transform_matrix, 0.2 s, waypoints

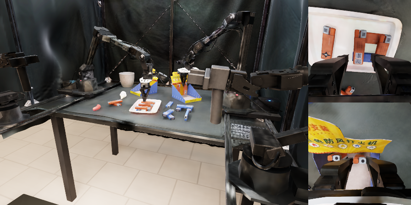R 205 -167 82, 23 24 -94, 72 -69 0, 25. L -108 -4 57, -1 -1 -100, -96 -29 2, 42. Camera -979 -378 350, 89 33 -32, 35 -94 0
right matrix: 0.653 0.721 0.230 0.205 0.681 -0.692 0.239 -0.167 0.331 0.000 -0.943 0.082; gripper: 0.025
left matrix: 0.294 -0.956 -0.012 -0.108 -0.956 -0.294 -0.015 -0.004 0.011 0.016 -1.000 0.057; gripper: 0.042

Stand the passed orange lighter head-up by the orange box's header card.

right matrix: 0.658 0.716 0.232 0.208 0.674 -0.698 0.244 -0.164 0.336 -0.004 -0.942 0.078; gripper: 0.000
left matrix: 0.298 -0.954 -0.008 -0.107 -0.954 -0.298 0.009 -0.002 -0.011 0.005 -1.000 0.037; gripper: 0.041
